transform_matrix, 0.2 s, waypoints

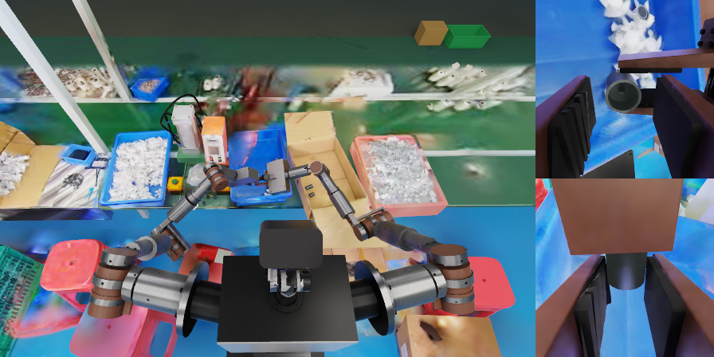R 544 74 129, 8 85 -51, 96 7 28, 19. L 533 100 152, 31 -51 -80, -8 -85 51, 31. Camera -189 49 1273, 55 -1 -84, -1 -100 1
right matrix: -0.275 0.958 0.085 0.544 0.515 0.072 0.854 0.074 0.812 0.279 -0.513 0.129; gripper: 0.019
left matrix: 0.946 -0.082 0.314 0.533 0.096 -0.854 -0.512 0.100 0.310 0.514 -0.800 0.152; gripper: 0.031

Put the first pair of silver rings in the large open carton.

right matrix: -0.273 0.958 0.085 0.548 0.515 0.071 0.854 0.074 0.813 0.277 -0.513 0.129; gripper: 0.013
left matrix: 0.946 -0.081 0.314 0.530 0.096 -0.854 -0.511 0.103 0.310 0.513 -0.800 0.158; gripper: 0.030
